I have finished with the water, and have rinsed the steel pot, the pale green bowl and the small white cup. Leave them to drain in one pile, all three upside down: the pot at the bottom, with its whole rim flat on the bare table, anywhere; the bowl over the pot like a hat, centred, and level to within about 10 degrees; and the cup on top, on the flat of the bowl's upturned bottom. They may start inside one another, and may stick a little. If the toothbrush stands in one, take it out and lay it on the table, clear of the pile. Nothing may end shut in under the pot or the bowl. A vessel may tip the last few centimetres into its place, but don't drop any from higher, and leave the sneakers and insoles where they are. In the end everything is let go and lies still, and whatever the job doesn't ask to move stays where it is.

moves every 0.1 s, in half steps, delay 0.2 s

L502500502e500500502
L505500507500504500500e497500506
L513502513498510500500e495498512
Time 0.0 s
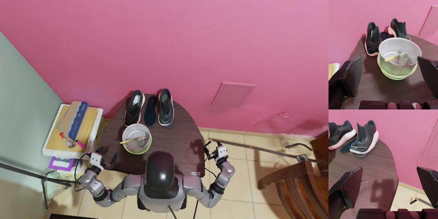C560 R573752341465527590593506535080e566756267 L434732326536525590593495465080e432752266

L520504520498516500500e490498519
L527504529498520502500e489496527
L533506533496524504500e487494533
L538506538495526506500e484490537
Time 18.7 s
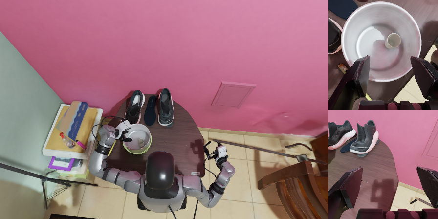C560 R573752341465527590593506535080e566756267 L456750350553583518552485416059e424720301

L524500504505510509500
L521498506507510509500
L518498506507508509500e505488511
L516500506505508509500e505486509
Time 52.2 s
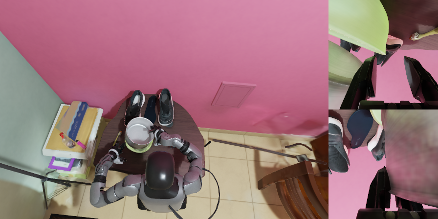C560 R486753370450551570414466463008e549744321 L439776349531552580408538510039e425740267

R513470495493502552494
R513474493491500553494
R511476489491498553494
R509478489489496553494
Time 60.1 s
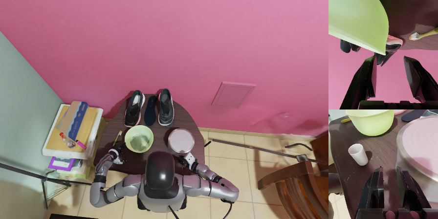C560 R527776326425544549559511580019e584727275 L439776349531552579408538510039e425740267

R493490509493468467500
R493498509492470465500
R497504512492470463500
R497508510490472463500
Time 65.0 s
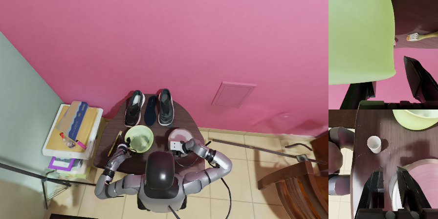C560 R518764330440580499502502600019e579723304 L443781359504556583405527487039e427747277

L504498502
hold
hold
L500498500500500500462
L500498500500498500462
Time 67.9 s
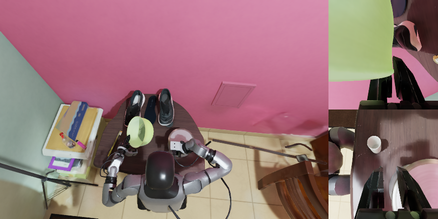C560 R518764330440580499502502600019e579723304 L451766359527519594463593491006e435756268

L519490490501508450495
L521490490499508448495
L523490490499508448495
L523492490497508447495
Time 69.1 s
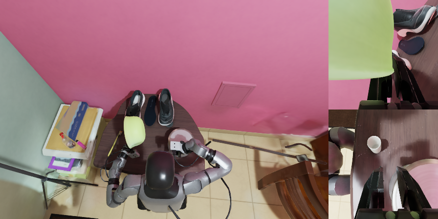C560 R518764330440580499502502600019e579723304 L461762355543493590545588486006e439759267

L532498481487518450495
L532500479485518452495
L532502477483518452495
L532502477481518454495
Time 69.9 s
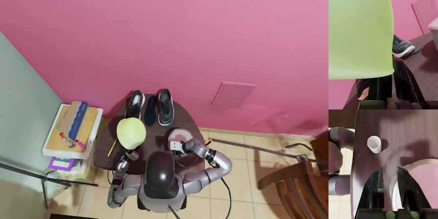C560 R518764330440580499502502600019e579723304 L470763349553484583579546459006e440760266

L522506480481512472495
L524504480481512472495
L528506479479514468495
L524506482483514474495
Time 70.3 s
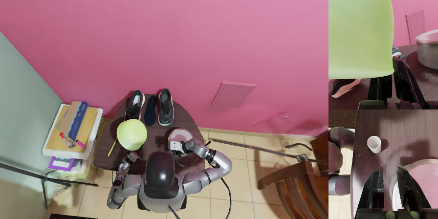C560 R518764330440580499502502600019e579723304 L473764347556484582582527449006e440759265

L522508480481514474495
L525510476477514471495
L522508480480512476495
L522508480478512476495
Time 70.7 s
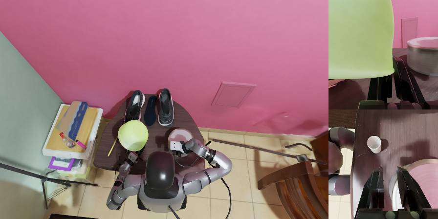C560 R518764330440580499502502600019e579723304 L476766344559485580581509442006e440759264

L522508480476512475495
L522508480478512478495
L522508482478512478495
L520510482478510480495
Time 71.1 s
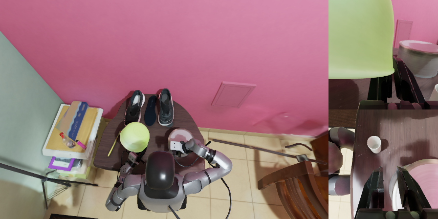C560 R518764330440580499502502600019e579723304 L478768342561488578578490438006e439758263

L520512480478510480495
L518506484484508484495
L516506486484508484495
L516508486484508484495
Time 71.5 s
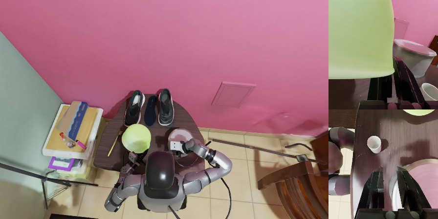C560 R518764330440580499502502600019e579723304 L481770340563491577573473437006e439757263

L516510486482508484495
L514508485482508484495
L514506485485508486495
L511504487489506489495
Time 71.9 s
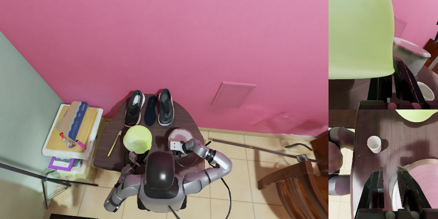C560 R518764330440580499502502600019e579723304 L482772339565494576569464438006e438756263

L511506489491504491495
L511506489491504491495
L511508489491504491495
L511508489491506491495
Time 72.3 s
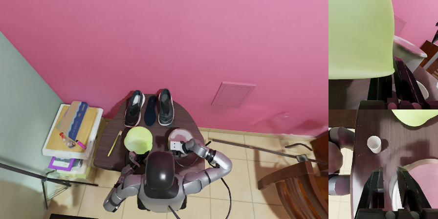C560 R518764330440580499502502600019e579723304 L482773338566496575567456439006e438756263

L509508489491506491495
L509510489491504491495
L509510489491504491495
L509510489491504491495
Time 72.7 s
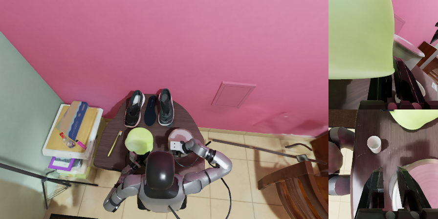C560 R518764330440580499502502600019e579723304 L483775338567497574564451441006e438756263

L509510491491504493495
L509506493495504493495
L509502493496504496495
L507500493
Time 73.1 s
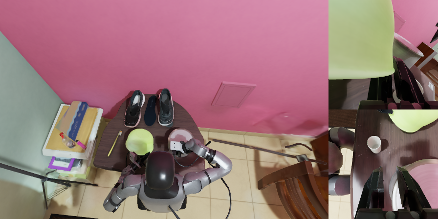C560 R518764330440580499502502600019e579723304 L483776337567498574562447442006e438756263

L507500493
L509498493
L507498493
L505498494
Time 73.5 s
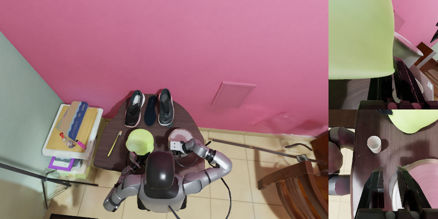C560 R518764330440580499502502600019e579723304 L483777337568499573561445442006e437756263

L502498496
hold
hold
hold
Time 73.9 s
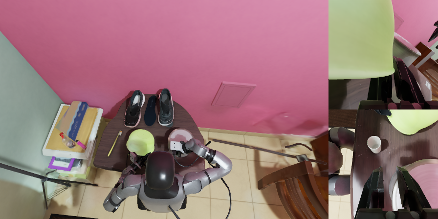C560 R518764330440580499502502600019e579723304 L484777336569498573560445442006e437756263

hold
L496512498501500512518
L494524495500502522518
L493534491497502530513
L491540491497504532500
L489540491497504534500
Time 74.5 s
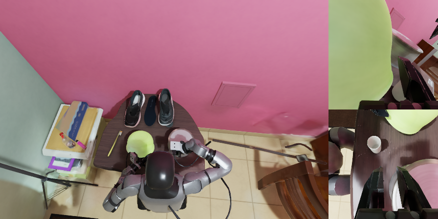C560 R518764330440580499502502600019e579723304 L484778336569502573563449441022e437755263

L489542491495504534500
L487542491495502534500
L489540491497502532500
L489538491497502532500
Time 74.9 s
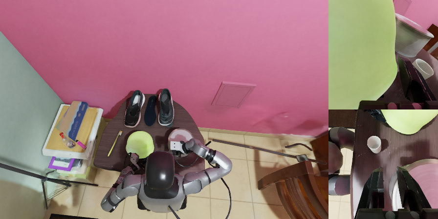C560 R518764330440580499502502600019e579723304 L483784334569515571570460440022e435753263

L489540491497504532500
L489542491497504534500
L487542489495504534500
L482532484495502526500
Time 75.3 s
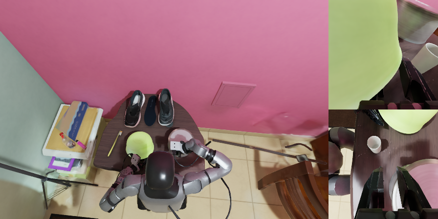C560 R518764330440580499502502600019e579723304 L481790333567528569574472439022e434752263

L478522480496500516500
L478514482499500510500
L474508483501500508500
L470506479
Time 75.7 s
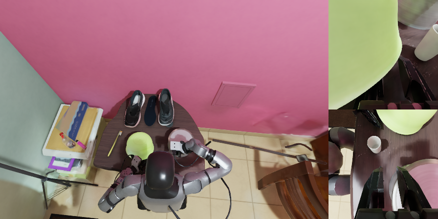C560 R518764330440580499502502600019e579723304 L479794330564536567576480438022e433750262

L468506479
L468504479
L468506479
L468506479
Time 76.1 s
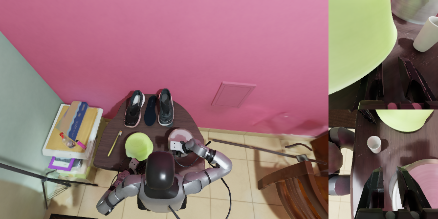C560 R518764330440580499502502600019e579723304 L476794326564537567576482438022e432747260

L458494478500500504500
L448480475499504506500
L439466488501516514500
L437460504502526522500
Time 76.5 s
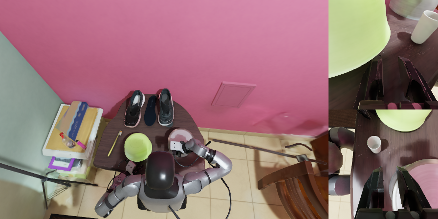C560 R518764330440580499502502600019e579723304 L471793322565538566575483436022e431743258

L434454517501532526500
L431452523501532526500
L427450531503532526500
L420450536505532527500
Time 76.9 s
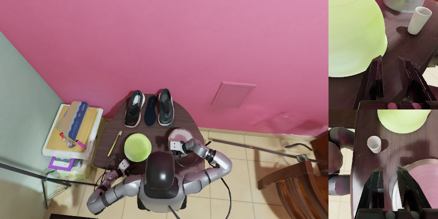C560 R518764330440580499502502600019e579723304 L461785320572547551561492421022e424731263

L416448538505532527500
L414446539505530529500
L414446535505530529500
L416446536505530529500
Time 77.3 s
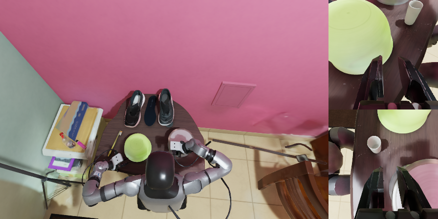C560 R518764330440580499502502600019e579723304 L451778323575556536544499410022e421724270

L439462528506516519500
L462480518505502511500
L481494510502494504500
L484494514504494502500
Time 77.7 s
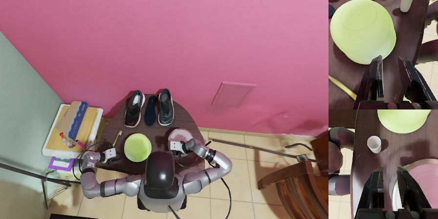C560 R518764330440580499502502600019e579723304 L441772326573565522526504403022e421720277

L484494514504494502500
L485494513504494502500
L489496509502494502500
L493496507
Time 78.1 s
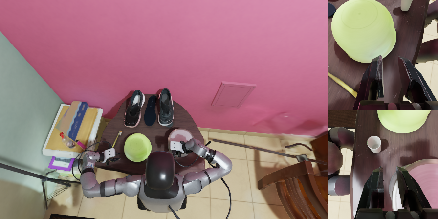C560 R518764330440580499502502600019e579723304 L440772326572565523526504404022e421721277

L495498506
L498498504
hold
hold
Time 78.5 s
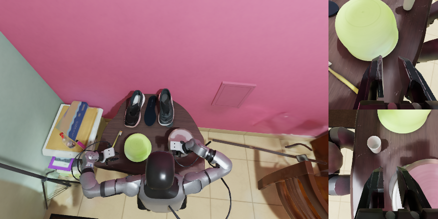C560 R518764330440580499502502600019e579723304 L439771327571566524528505404022e421720277

hold
R491504507500496500540 L501502506500502500540
R480508514500492500540 L503506512500502500540
R476514518500492498540 L501510512498502500540
R480518518500492496528 L501514508494500497524
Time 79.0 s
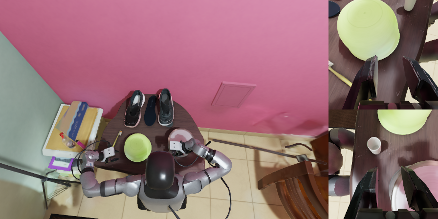C560 R516763331439579499500502600042e579723306 L439771328571566525528506404046e420721278

R480516516498492496516 L499516506494500497512
R478516518500492496506 L500518504492502499500
R478514518500492496500 L500520504492502499500
R486512515500494496500 L498520498492502501500
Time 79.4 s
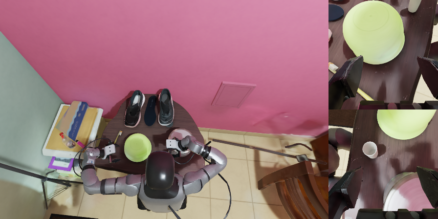C560 R511766334440580496495502600079e575726311 L440771332572564525527507404079e420722281

R484512514500494496500 L498520498492502503500
R480510516500494498500 L498516500491502505500
R474510517500494498500 L499514506493502505500
R476512518502494498500 L499514506493502507500
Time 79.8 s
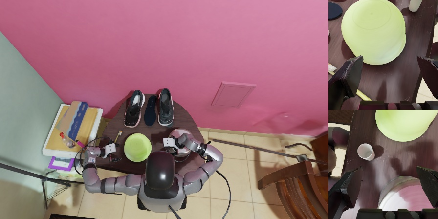C560 R508768337442581493491502600079e571728315 L440773334573564523526505404080e420726283

R474512517502494498500 L499514506493502507500
R474512517502494498500 L501514506493502507500
R474510519502494498500 L501514508495504506500
R482506514 L500512504495504506500
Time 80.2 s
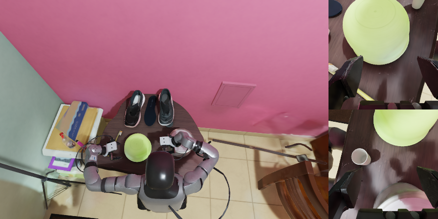C560 R503770339443581491488502599079e566729319 L440774336571567521526504403080e421727284

R480506514 L498512502495502508500
R476506516502496498500 L498510502495502510500
R470508517504496498500 L501508506497504510500
R472508519 L503506508497504512500
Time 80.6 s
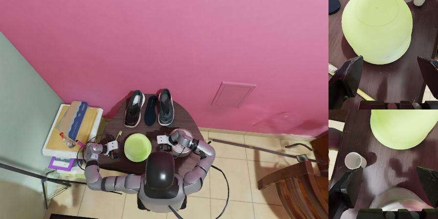C560 R500772342443582490486503599079e562730322 L440776337570569520525502403080e421729286

R472508517504496498500 L503510506495504512500e501490512
R472508519 L501508506495504512500
R474506517 L500508504495502510500
R480504514 L500510500495502508500
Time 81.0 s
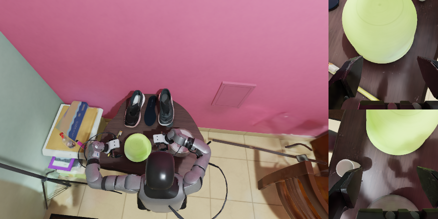C560 R495774344444582489484502599079e557731324 L441777339566573518523503403080e421729288

R480502514 L500506502497502510500
R481502512 L501504506499504510500
R479502512504496498500 L502504504499504510500
R483502512 L501504506499504508500
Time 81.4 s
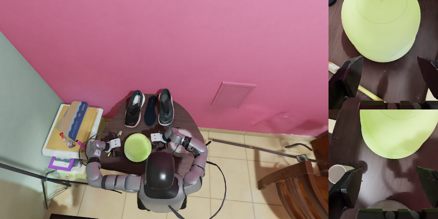C560 R491776346445583489484502599079e553732326 L441778340563576516523502403080e421728289

R483500510 L502504502497502508500
R485500509 L500502504497502508500
R485500509 L500504502497502508500
R487498509 L500502504499504506500
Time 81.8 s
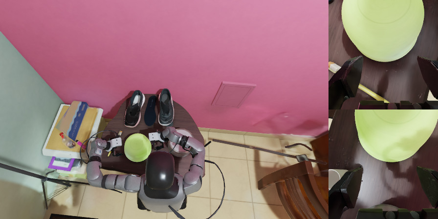C560 R488777348446583490483501599079e549732327 L441779341560579515523501403080e421728290

R487498507 L502502502499504506500
R487496505 L502502502499504506500
R487498505 L500502502499502506500
R487496507 L500500502499502506500
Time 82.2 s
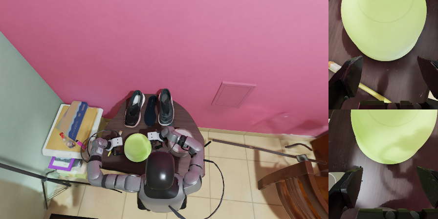C560 R487778349446583490484502599079e547733327 L441779342558580514522502402080e421728290

R487498507 L502500502499502506500
R487496505 L502500504499504506500
R487498505 L500500504499504506500
R487496505
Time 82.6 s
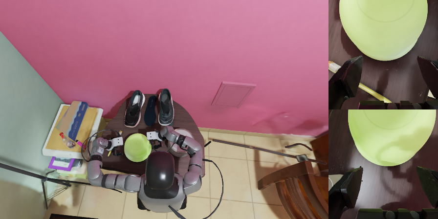C560 R485778350446583490484501599079e545733328 L441780342556582514521501402080e421728291

R487496507504496498500 L500504500497500506500
R487496505 L502502502
R489498505 L502502502
R494496503
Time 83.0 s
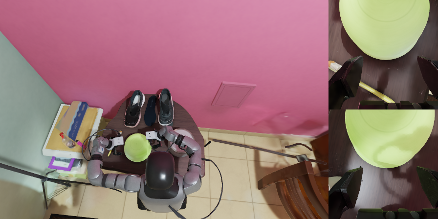C560 R484778351446584490483501599079e544733328 L441780342555583512521501402080e422728291

R496494502
R494494499
R494494499
R494494499
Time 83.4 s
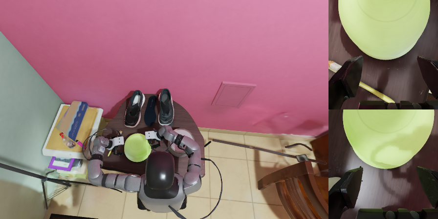C560 R484779351446584490483501599080e543733328 L441780343554584512521501402080e422728292

R496496500
R496496500
R498498500
hold
hold
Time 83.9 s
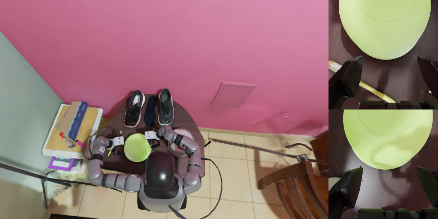C560 R483778351446584490482500598080e542733328 L441780343553584512521501402080e422728292

hold
R500512500 L500512502
R498524502502500502500 L500524504502502500500
R500534504 L498532504
R499536506 L494534503
R499530506 L494528503502500502500
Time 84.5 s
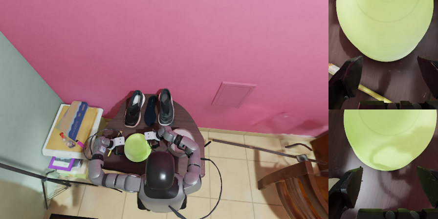C560 R483780351446583490481500598080e542734328 L442782343554583512520501402080e422730292

R500530504 L496528502
R502534504 L498530500
R500536502 L500532500
R496534502 L502530500
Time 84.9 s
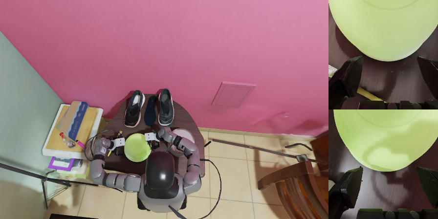C560 R482785351446583490481499598080e541737327 L442788344554583513520503402080e423734293

R494532499 L504528500
R494526499 L504524500
R492516497 L508514501
R486508495502500502500 L514506499500502498500
